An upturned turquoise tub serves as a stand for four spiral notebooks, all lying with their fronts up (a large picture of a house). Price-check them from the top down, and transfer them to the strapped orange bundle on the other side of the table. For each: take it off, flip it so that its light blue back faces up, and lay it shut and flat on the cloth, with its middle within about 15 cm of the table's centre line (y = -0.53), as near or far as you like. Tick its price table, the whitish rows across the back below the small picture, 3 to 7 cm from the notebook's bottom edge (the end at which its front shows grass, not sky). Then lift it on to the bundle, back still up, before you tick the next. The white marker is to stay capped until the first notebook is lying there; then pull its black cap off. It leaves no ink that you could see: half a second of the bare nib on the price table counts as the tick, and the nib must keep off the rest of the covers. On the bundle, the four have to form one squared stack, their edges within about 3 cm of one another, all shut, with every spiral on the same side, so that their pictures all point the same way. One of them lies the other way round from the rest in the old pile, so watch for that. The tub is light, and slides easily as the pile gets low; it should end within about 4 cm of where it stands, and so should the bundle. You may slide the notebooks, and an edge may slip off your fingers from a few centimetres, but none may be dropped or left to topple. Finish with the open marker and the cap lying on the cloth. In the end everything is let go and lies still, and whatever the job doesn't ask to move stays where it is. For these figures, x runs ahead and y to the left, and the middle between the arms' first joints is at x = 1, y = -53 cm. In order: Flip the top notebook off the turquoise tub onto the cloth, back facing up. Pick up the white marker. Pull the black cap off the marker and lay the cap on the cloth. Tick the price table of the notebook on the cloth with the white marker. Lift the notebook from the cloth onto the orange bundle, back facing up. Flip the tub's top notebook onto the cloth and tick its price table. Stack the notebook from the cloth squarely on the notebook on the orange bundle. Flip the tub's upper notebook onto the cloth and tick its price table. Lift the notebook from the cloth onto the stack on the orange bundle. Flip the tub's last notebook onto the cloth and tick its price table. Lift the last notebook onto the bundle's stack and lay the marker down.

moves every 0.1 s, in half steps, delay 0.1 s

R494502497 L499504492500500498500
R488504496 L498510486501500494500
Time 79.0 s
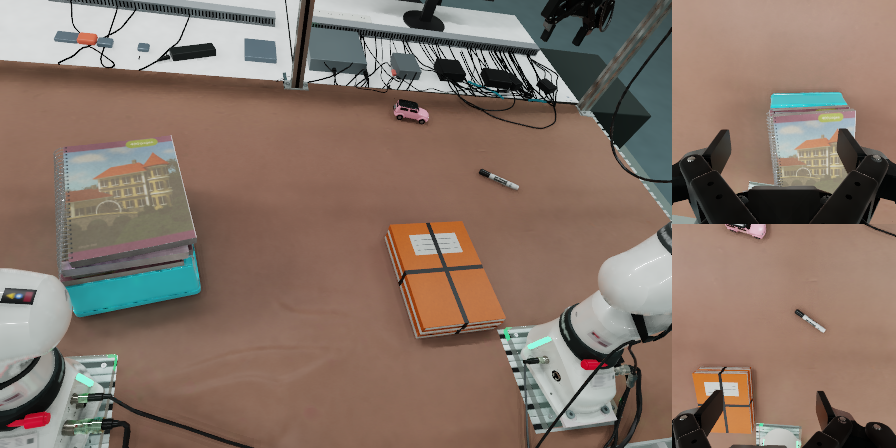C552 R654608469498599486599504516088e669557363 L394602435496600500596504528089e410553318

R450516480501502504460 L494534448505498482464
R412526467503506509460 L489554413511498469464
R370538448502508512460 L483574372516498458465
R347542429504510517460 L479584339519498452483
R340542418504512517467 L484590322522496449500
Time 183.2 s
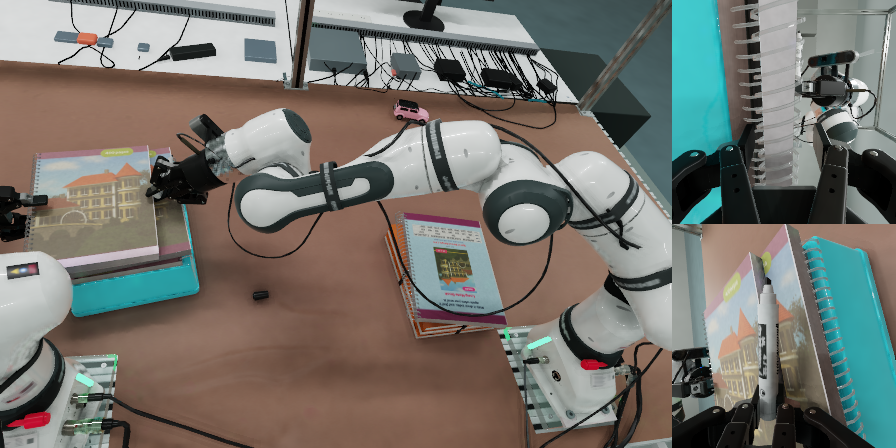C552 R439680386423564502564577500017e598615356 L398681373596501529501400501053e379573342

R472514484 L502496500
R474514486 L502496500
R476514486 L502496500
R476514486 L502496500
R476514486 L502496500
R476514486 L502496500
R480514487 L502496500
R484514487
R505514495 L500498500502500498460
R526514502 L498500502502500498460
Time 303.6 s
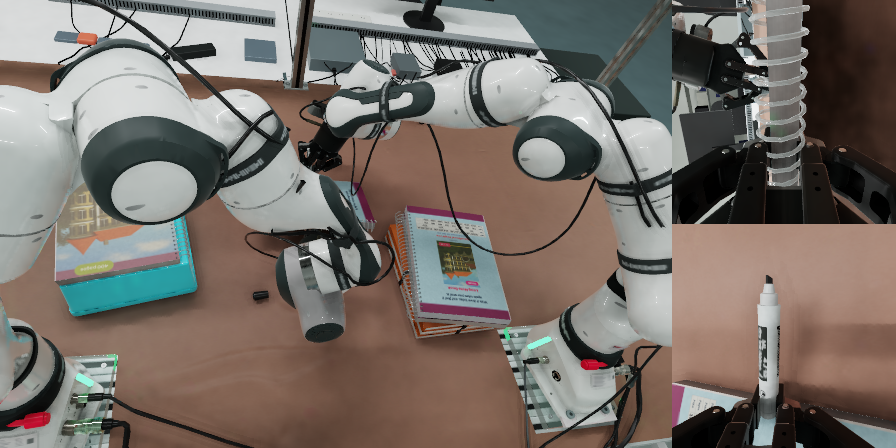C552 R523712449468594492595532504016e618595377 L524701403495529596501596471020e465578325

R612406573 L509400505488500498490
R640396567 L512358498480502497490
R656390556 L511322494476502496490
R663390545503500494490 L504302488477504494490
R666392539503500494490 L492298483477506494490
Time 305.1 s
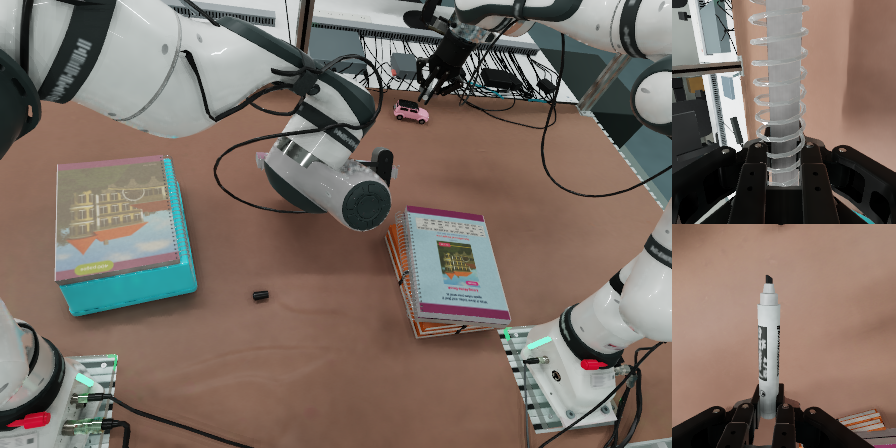C552 R597656472484598492593512464016e649564369 L525659402494561579503579439020e436555310

R641442519496544473490 L501466496507504497490
R608456522499534478490 L499470496504504499490
R570478521501522482490 L496478499
R546492517502514484490 L496490499
R534500517504510486490
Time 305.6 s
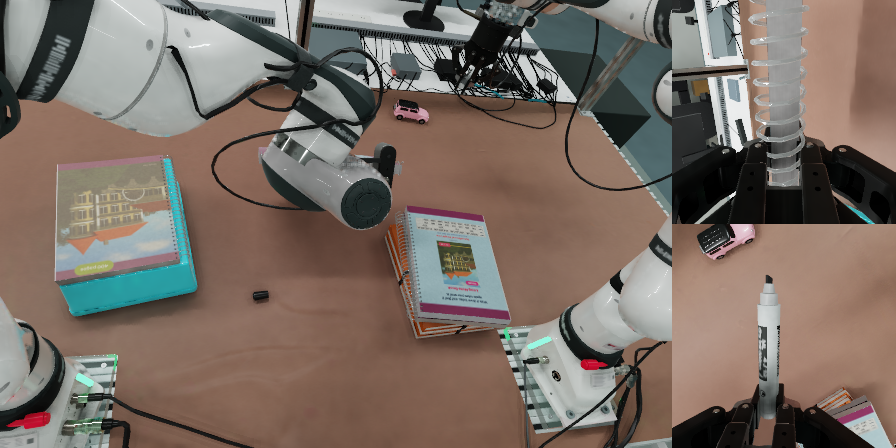C552 R613647473490599490586504448016e654561366 L526654401496559581503581441020e434554308

R532502517504508486490 L500506502
R530502517504508486490 L504508503
R530502517504508486490 L506504503
R524502516503506490490 L507502505
R516500515503504494490 L507500505
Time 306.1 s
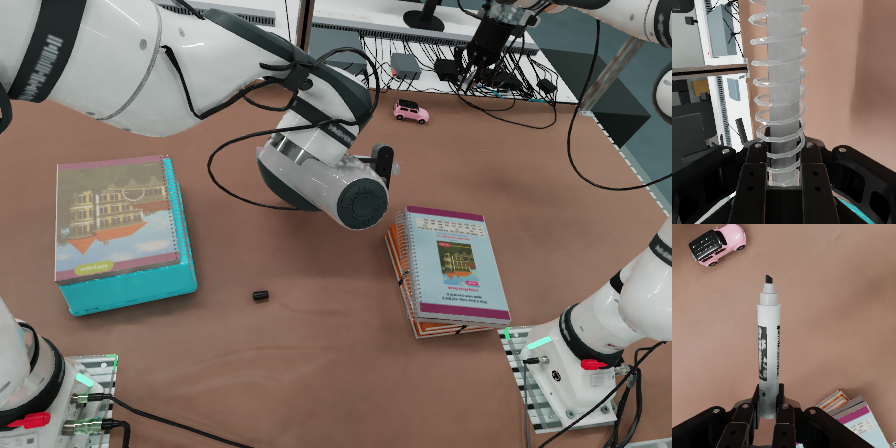C552 R615647474494599491584501446016e654561366 L525655400496559580503580441020e434554308

R510502512 L507500505
R505502509 L507500505
R501504506 L507500505
R499504506 L505502505
R499504506 L505502505
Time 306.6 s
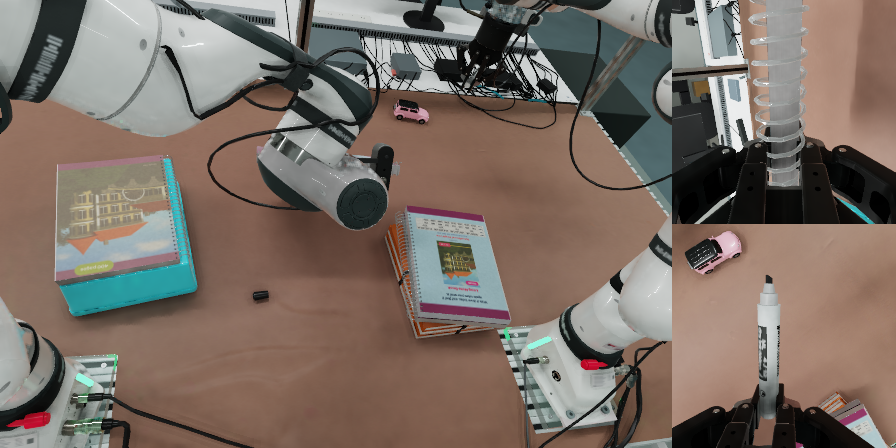C552 R617647474495600492584500445016e654561367 L525655401496559581502581441020e434554308

R499504506 L506502503
R499502504 L506502503
L506502503
L506502503
L504502503
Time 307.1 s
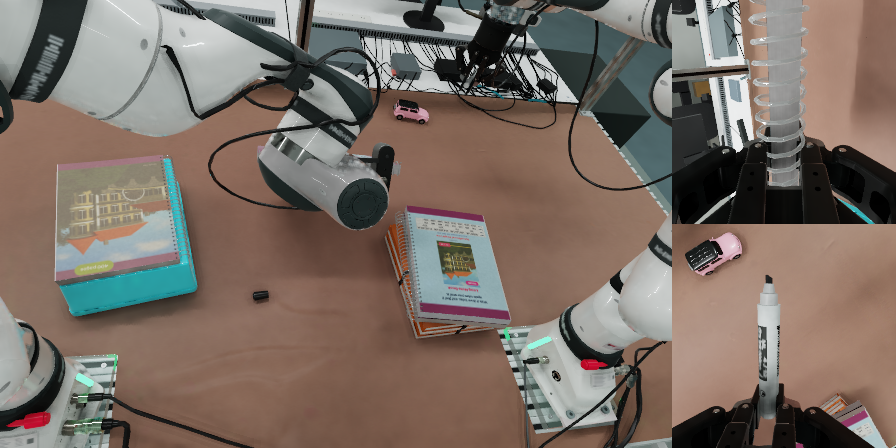C552 R617648475495600492584500445016e653562367 L525654401496559581502581441020e434554308

hold
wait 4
L502496498500502500490
L509494497498504500490
L533480495489520504490
L556466490481536507490
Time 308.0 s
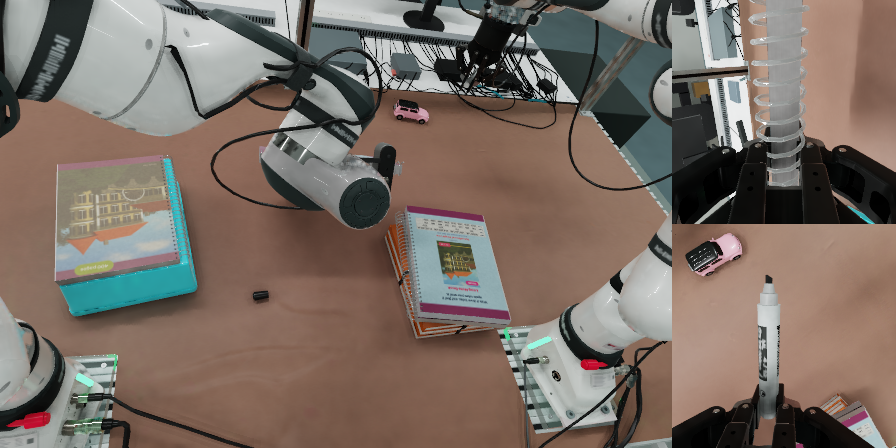C552 R617648475495600493584500445016e653562367 L527654401498560580501580440020e434554309

L575452487472550510490
L581440484466556511490
L584430480464558511490
L586426478464560511490
L590426477466562509490
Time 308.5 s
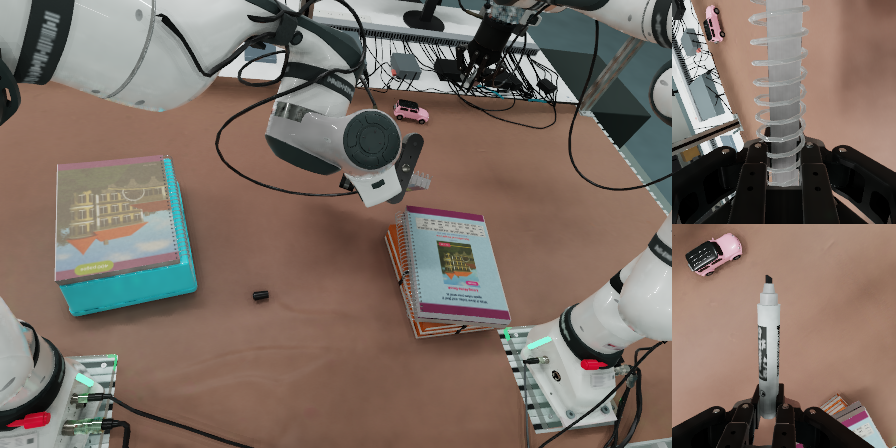C552 R617648475495600493584500445016e653562367 L544647399518576563470565430020e434554310

L595428476467562507490
L603440473469562503490
L613452472472562500490
L626480466483564491490
L635502460490564482490
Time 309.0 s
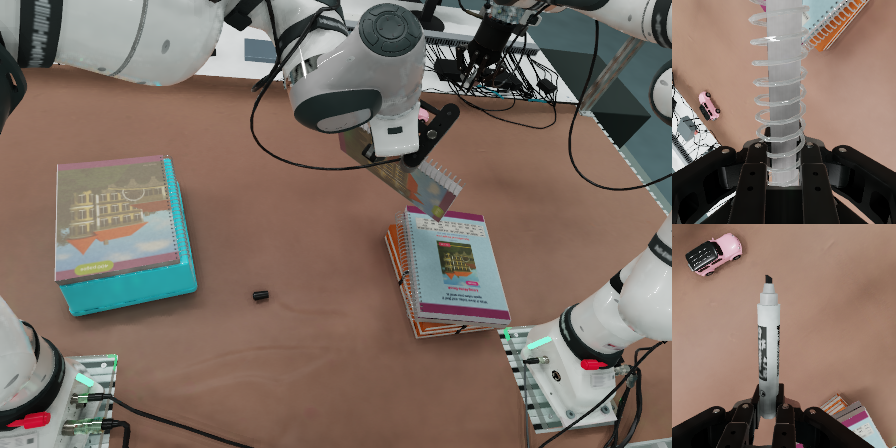C552 R617648475495600493584500445016e653562367 L559635394533586539438551440020e436555312

L643518452498564475490
L643524451500564470490
L641522450501564466490
L638516454501564464490
L637510460501562464490
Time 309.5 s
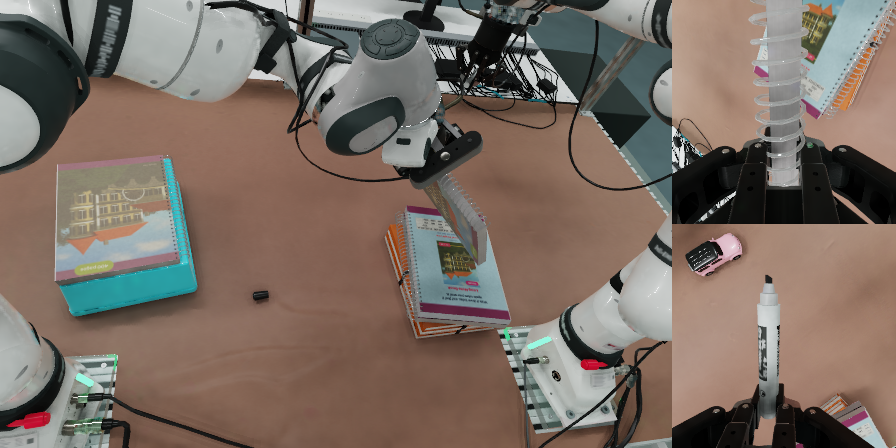C552 R617648475495600493584500445016e653562367 L582640383557580520424560474020e443561322

L637506464501560464490
L621510474499548467490
L606516479495536469490
L576528491492520474490
L553538494491508480490
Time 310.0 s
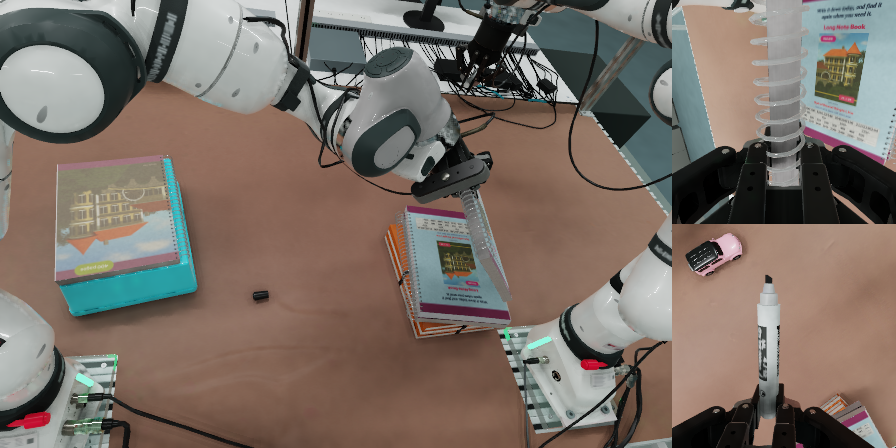C552 R617648475495600493584500445016e653562367 L599646377570572501428570503020e448571337

L535538495490502484490
L525534494492498489490
L522518491494498489490
L522506489494496489490
L520506489494496489490
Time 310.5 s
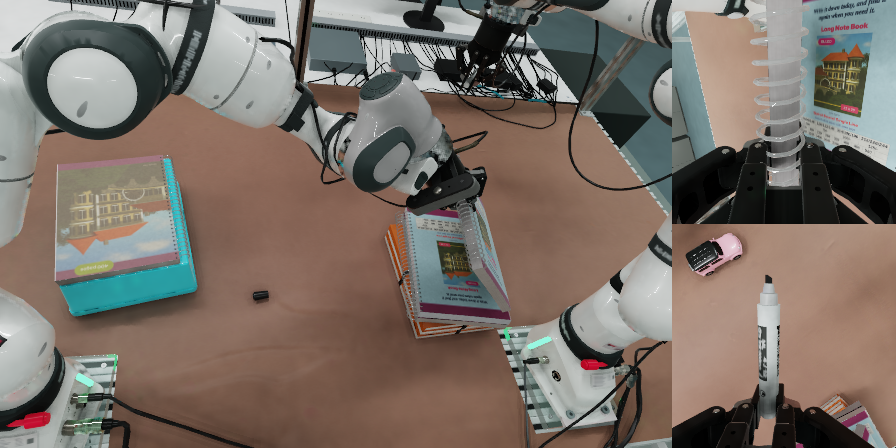C552 R617648475495600493584500445016e653562367 L601655378571570498430571503020e450577343

L520512487495496491490
L518518487495496491490
L518522487495496491490
L518520487493496491490
L516518486495496491490
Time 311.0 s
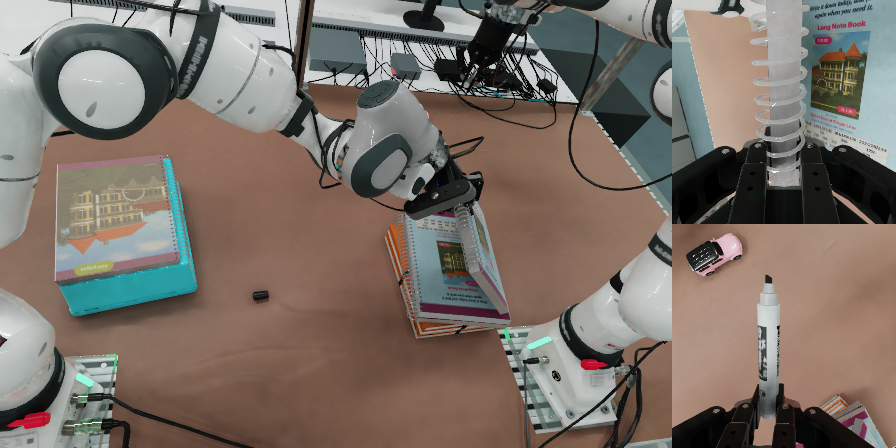C552 R617647475495600493584500445016e653562367 L602660379572570498430572503020e451580345

L516516486495496491490
L516512486495496491490
L514512486495496491490
L515516484495496493490
L515516484495498493490
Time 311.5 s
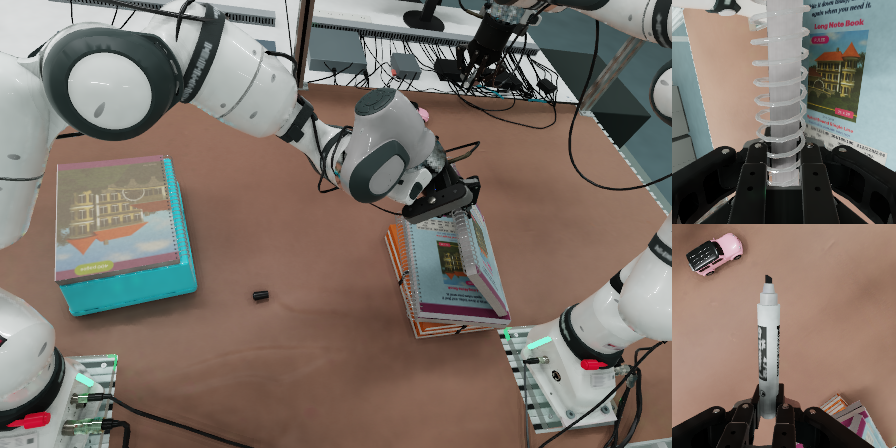C552 R617647475495600493584500445016e653562367 L602662379572569498431572502020e452581346

L513514482495498493490
L513512480495498493540e510508499
L513512480495498495540
L513510478495498495540
L511514477493498495533
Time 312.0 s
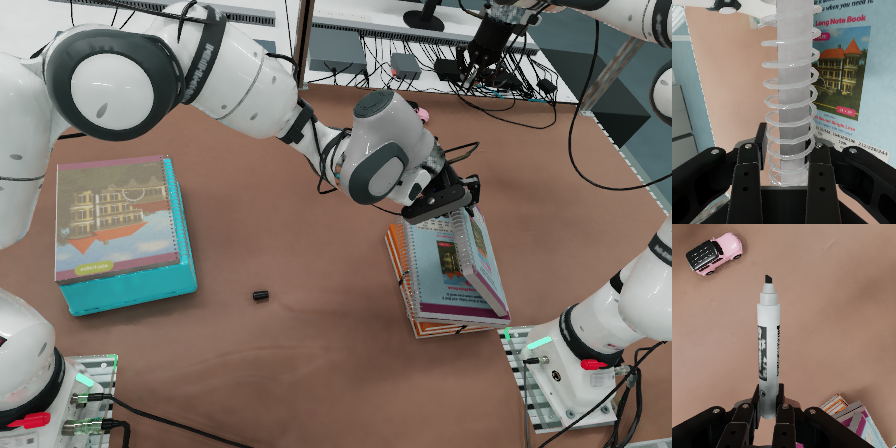C552 R617648475495600492584500445016e653562367 L603662379573568499432573503038e452582346

L509514479492498497519
L505516481494498499506
L503516482
L501518480
L501518480
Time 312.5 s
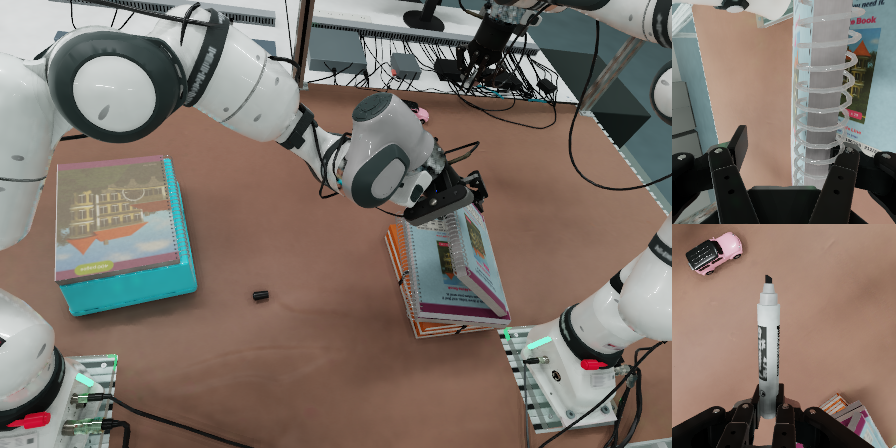C552 R617647475495600492584500445016e653562367 L604661379575566499434575501065e453582346

L501518480
L501518482
L500518484
L498518484
L500518484
L500518484
L498522484
L496526485
L482552485
L468576485
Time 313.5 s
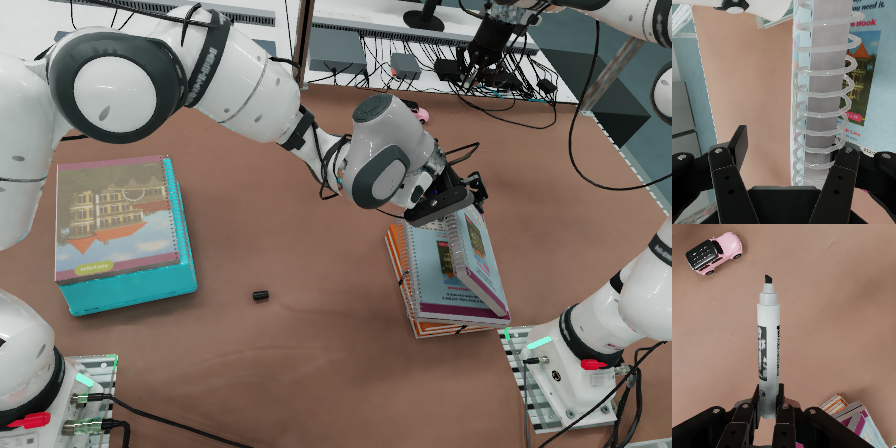C552 R617648475495600492584500445016e653562367 L604662379575566499434575501065e453582346

L462600486
L500500500500500500500
L500500500
L510474499
L508476499
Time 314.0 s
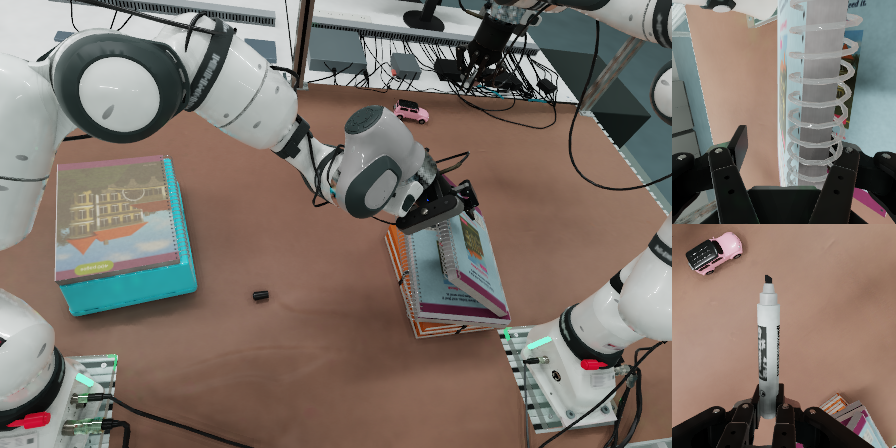C552 R617648475495600492584500445016e653562367 L602667379575566500434575501065e453583347

L504482499
L500486500
L498490500
L496492499
L496494499
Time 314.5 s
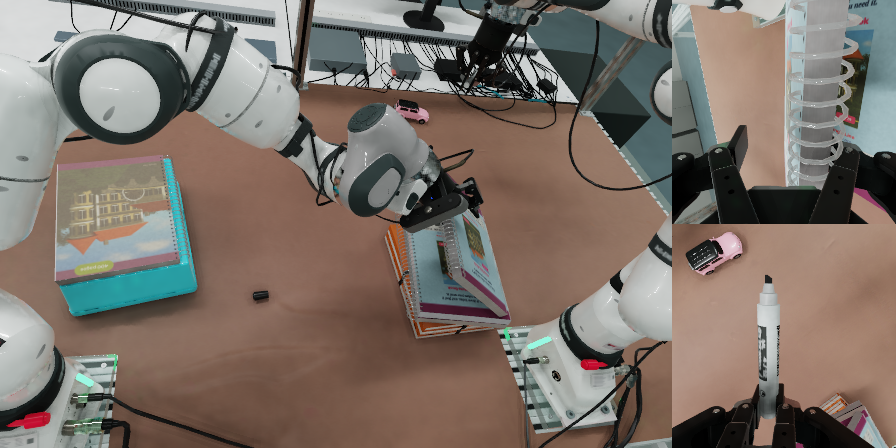C552 R617648475495600492584500445016e653562367 L603665378575566500434575501065e453583347

L496494501
L494496501
L494496501
L496498501
L496500501
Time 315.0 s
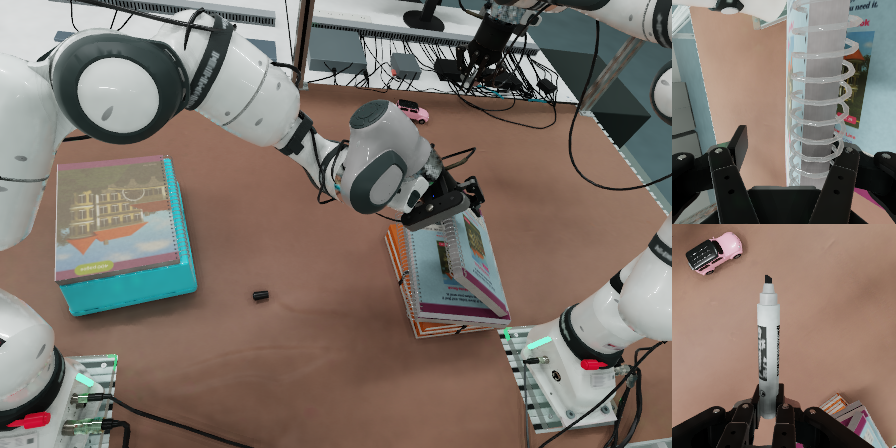C552 R616648475495600492584500445016e653562367 L603664378575566499434575501065e453583346

L496502501
L492510499
R500498500 L488516498
L484524496
R502496500 L482530495498498502500
R502496500 L481532493
R502496500 L483532491
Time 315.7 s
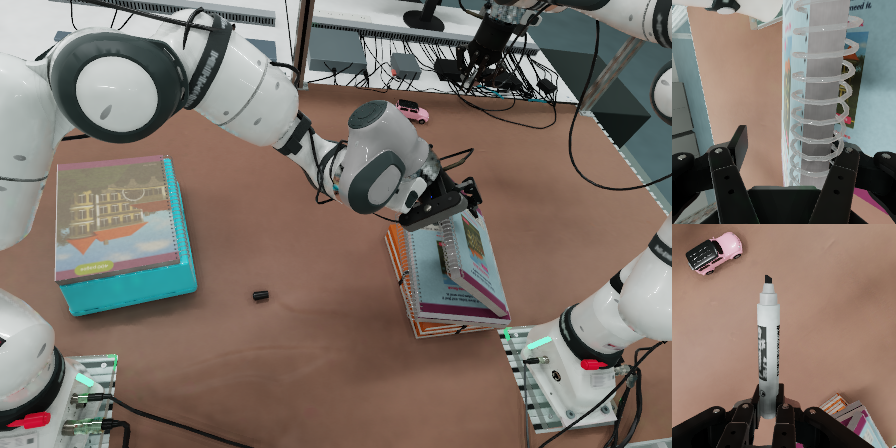C552 R617647475495600492584500445016e653562367 L602666378574567499433574500065e453583347

R502496500 L483532489498500500500
R502494500 L486530488
R502496500 L481552489
R502496500 L477572489
L481584489
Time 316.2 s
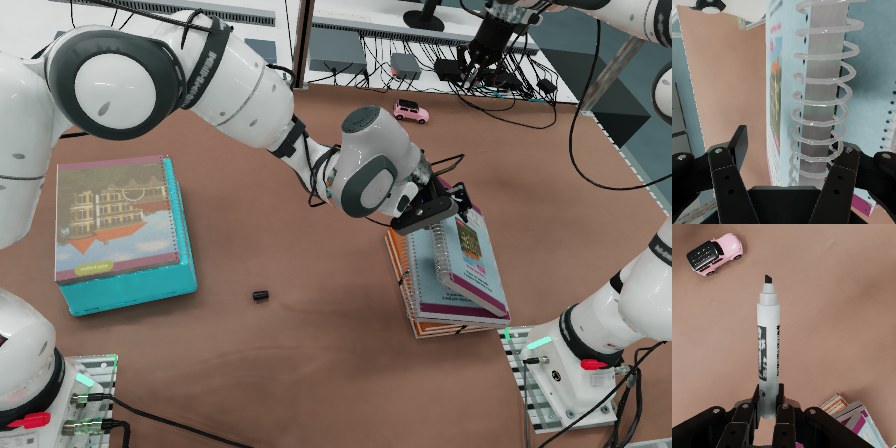C552 R617647475495600493584500445016e654561367 L597672378572569498431572499065e452584348

L488588488
L499576490503502494500
L509560491503502492500
L517544494503504492500
L521532495505504493500
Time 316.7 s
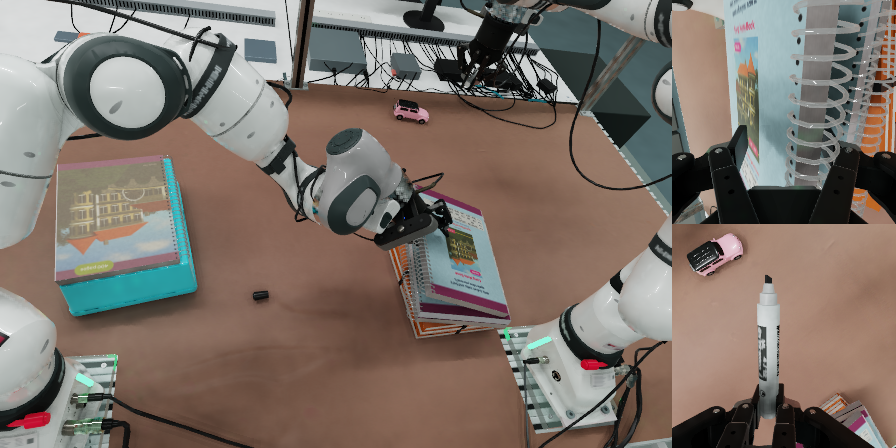C552 R617647475495600493584501445016e654561367 L593685377572570498430571497065e452587351

L521522497505504493500
L523514497505502493500
L525508498505502491500
L525506498507502491500
L525506498507504491500
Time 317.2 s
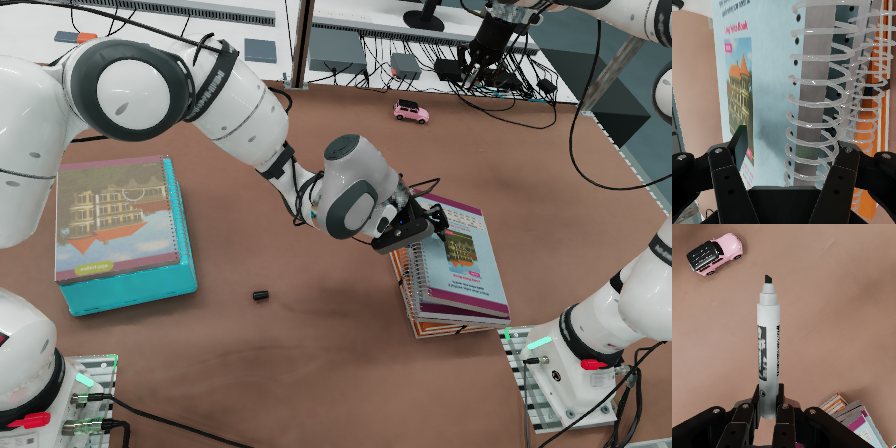C552 R617647475495600492584500445016e654561367 L593687377571570497430571497065e452589352

L525506498505504493500
L523506497505504493500
L523506497505504493500
L520504499503502494500
L516500500
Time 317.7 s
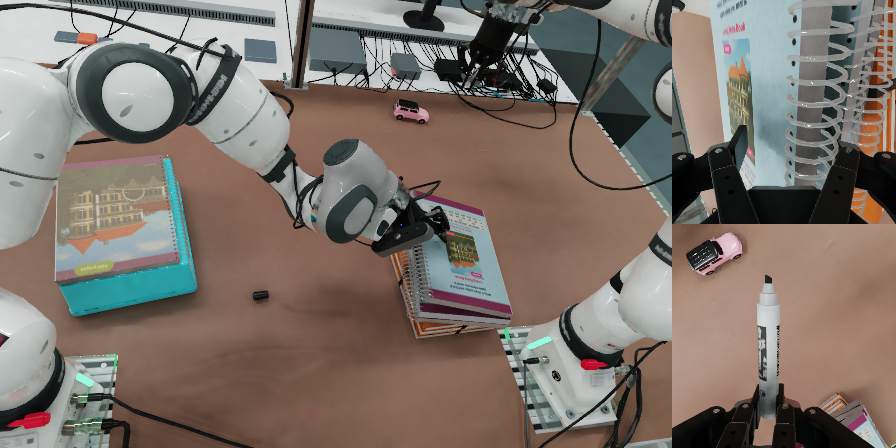C552 R617647475495600492584500445016e654561367 L595688377573568498432573499065e453591353

L510496501
L504494503
L500492502
L496494501
L494496499
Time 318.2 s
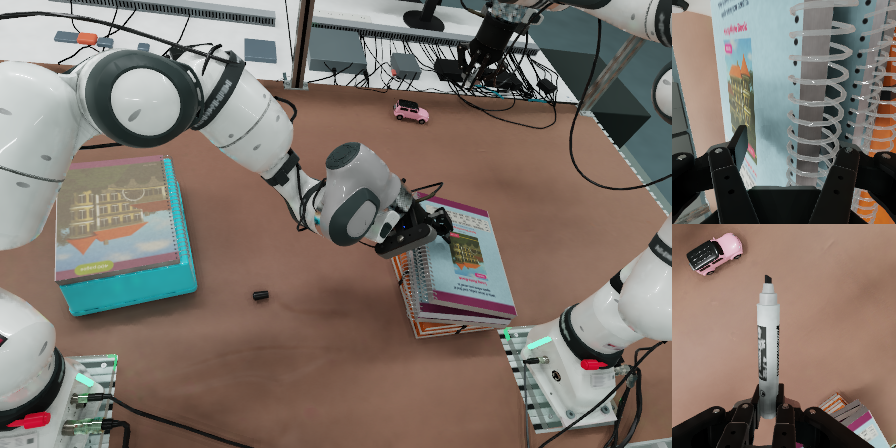C552 R617647475495600492584500445017e654561367 L597688377574567498433574499065e454593353

L494498499
L494498499
L494498499
L494498499
L492498499
L492498499
L492498499
L492500499
L492500499
L492500499
L494500499
L494500497
L494500497
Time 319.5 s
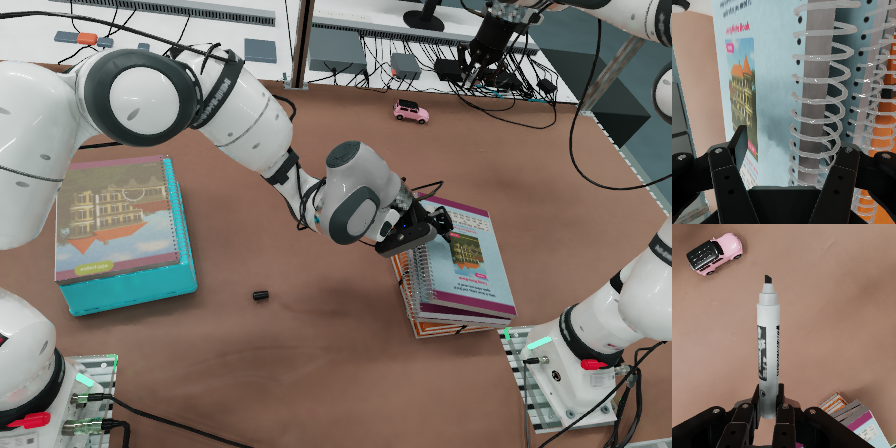C552 R617647475495600492584500445017e654561367 L597688377574567498433574499065e454592354

L496500497
L496502497
L496502497
L496502497
L496502497
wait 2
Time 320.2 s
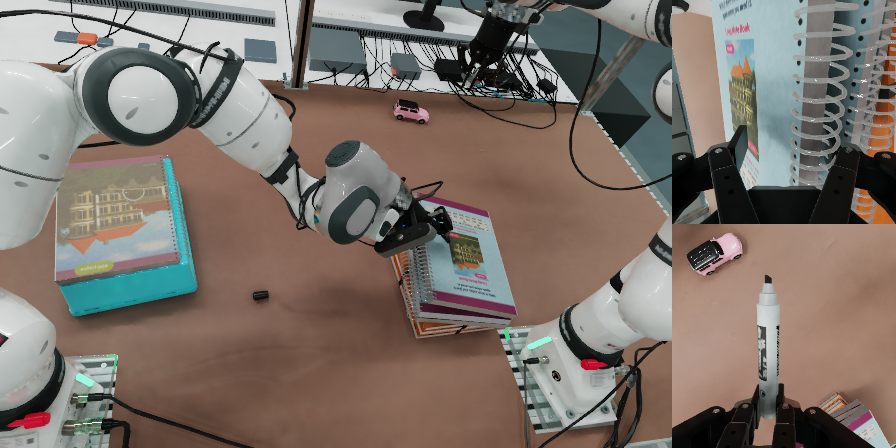C552 R617647475495600492584500445017e654561367 L596688377574568498432574500065e454592353

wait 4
L498500502
L496500501
L484500502
L471498502
L457494502
L449492503
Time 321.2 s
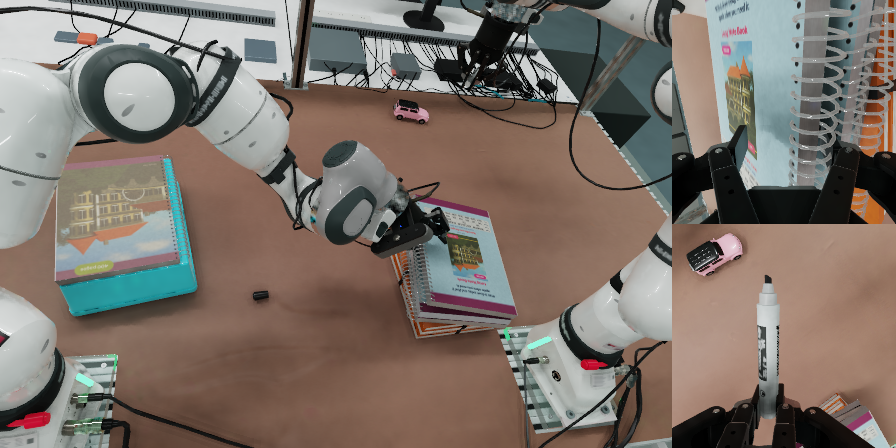C552 R617647475495600492584500445017e654561367 L594688377573568498432573499065e452591354

L443492502
L443490502
L439482501
L435476500504500501500
L425448501502498512500
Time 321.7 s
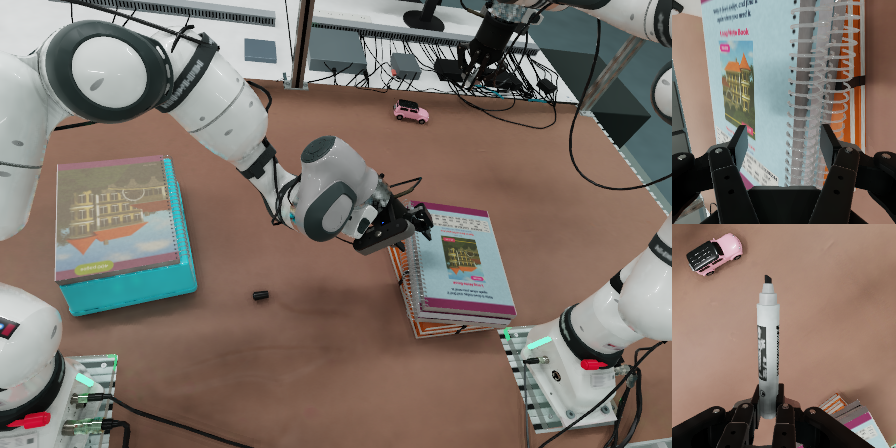C552 R617647475495600492584500445017e654561367 L583686377574568498432574498065e443584353

L415420501502494525500
L411384503500488538500
L407356502501480549500
L396344509500472555500
L386344515500464555500e464384307
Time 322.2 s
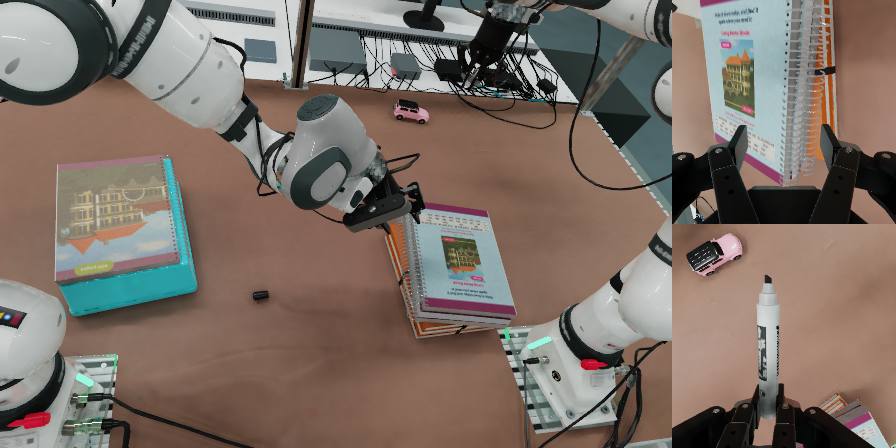C552 R617647475495600492584500445017e654561367 L571671377561579500421561496065e436569341

R489504494 L365372537498446552476e467418329
R479506489502498500490 L350398557497432550476
R438516467507494505490 L339424575497422548477
R397528444513490510490 L338436583497418548495
R362538421516488515490 L342438584497418546500
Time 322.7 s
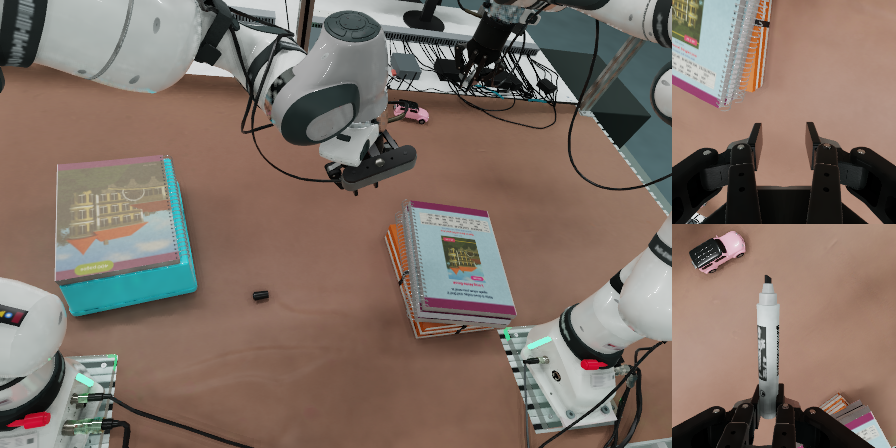C552 R613648475494600494585501447017e653561366 L541651383524596516412528463040e430553310

R347542398515488518490 L348436583497418546500
R347538384517490523490 L353438575496418540500
R352532381517490525490 L354440569495418534500
R358530380517492525490 L352452545494418515500
R358530380514492526490 L347464524494418499500
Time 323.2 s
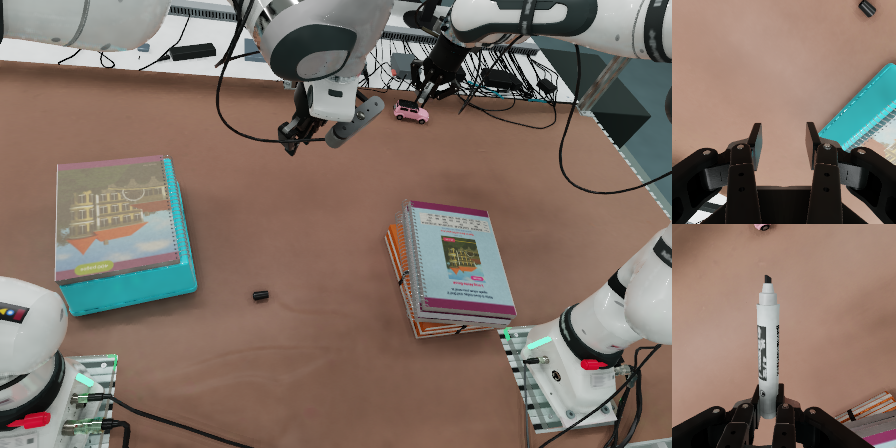C552 R581657461486599505590515459017e650559359 L503640396480597516446503416041e428552304

R358530382514492526490 L336472502496416487500
R358532384512492526490 L327474478499412480500
R359532386512492526490 L319474465502410476500
R361532388512492526490 L320476457504408474500
R360536394512492526490 L322478457506408473500
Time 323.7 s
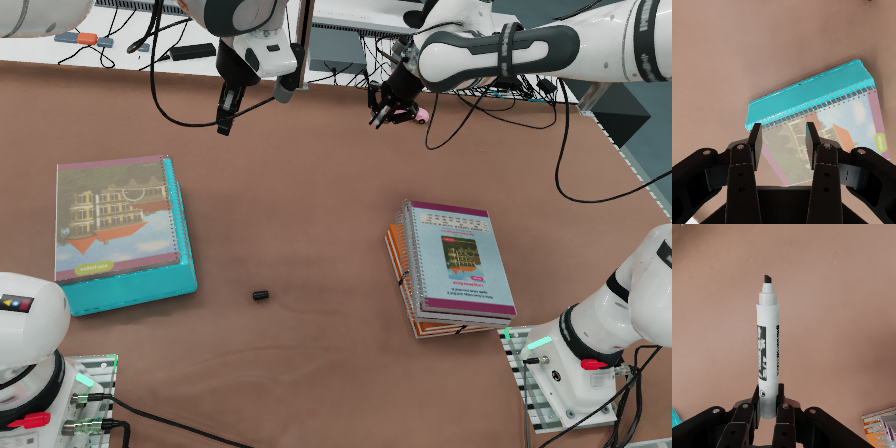C552 R552664443472595513591531471017e646559354 L468637397482598503503504400041e424552291

R357540400513494524490 L328480458506408473500
R357544404513494524490 L334482463504412472500e486518403
R354546407513494524490 L339484466504414472500e489518422
R354546409513494524490 L364498464501418466500
R353544411513494522490 L386514463499422464500
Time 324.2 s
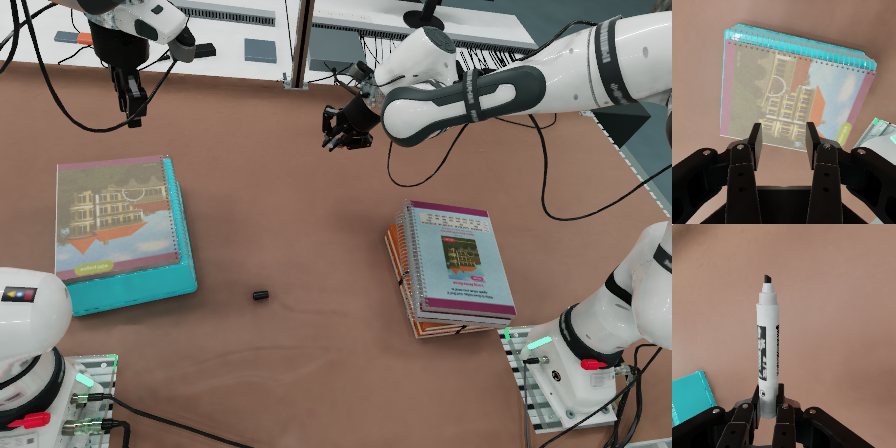C552 R524672425458589519588545485017e636563353 L430635389494600499560503420041e423554272

R349540415513494522490 L411532460496426459500
R344538418513492522490 L425542459495428455500
R344542422510492526490 L433546462495428453500
R345546428510492528490 L435546464497426453500
R353570440500492538490 L432544470497424453500
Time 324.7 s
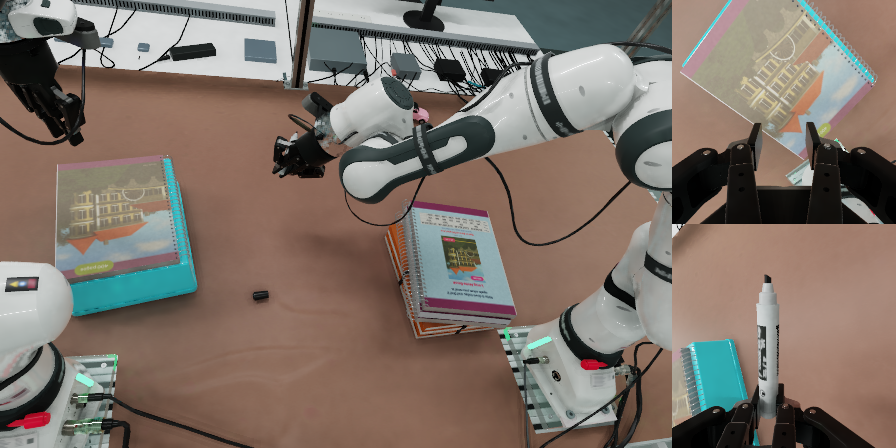C552 R497680408446581522583556498017e622575355 L410644379519598496590481460041e424556267

R362592451493492547490 L429544473499424453500
R372612465486490556490 L427542475499424453500
R379624486479490562490 L425542477501422456500
R389612502479492560490e489752670 L426546483501428456500
R393598510482498556490 L427550489500432458500
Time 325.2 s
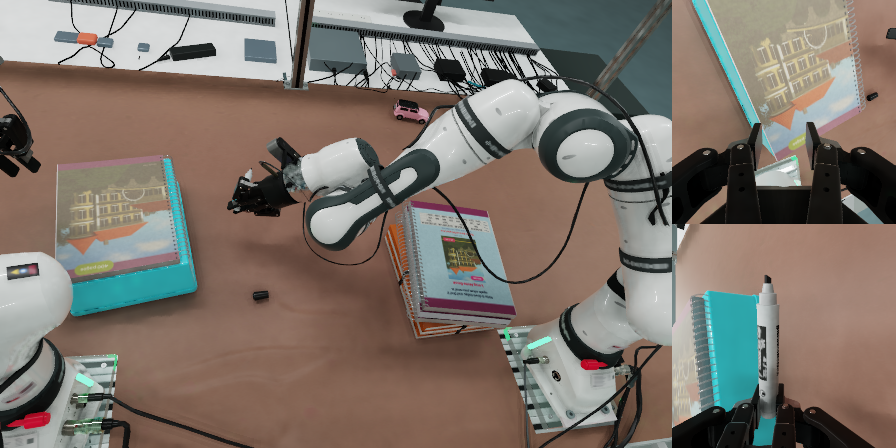C552 R475700396424564508565576502017e613600371 L394655368544590508589456508041e424556268

R410574509486504540490 L449570505503450456500
R418550492490506527490 L467592517506468456500
R431516476495506518490 L486612528511484455500
R438488469500502512490 L493628533512496457500
R454474469501500508490 L497620536512500463500
